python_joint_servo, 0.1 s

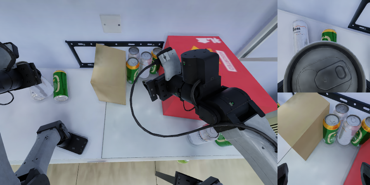R joints 47 82 84 -39 -5 -4, 278 4 297, 48 63 -62, 80 -60 1, 91. L joints 39 43 66 -73 1 0, 144 426 267, 51 39 -77, 62 -78 1, 67. Camera 7 0 693, 44 9 -89, 32 -95 6
right.servo_j([0.814, 1.438, 1.459, -0.685, -0.089, -0.078])
right.gripper.move(0.091)
left.servo_j([0.687, 0.752, 1.157, -1.277, 0.018, 0.008])
left.gripper.move(0.067)

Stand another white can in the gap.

right.servo_j([0.740, 1.302, 1.385, -0.765, -0.145, -0.129])
right.gripper.move(0.092)
left.servo_j([0.498, 0.809, 1.310, -1.275, -0.098, -0.084])
left.gripper.move(0.025)
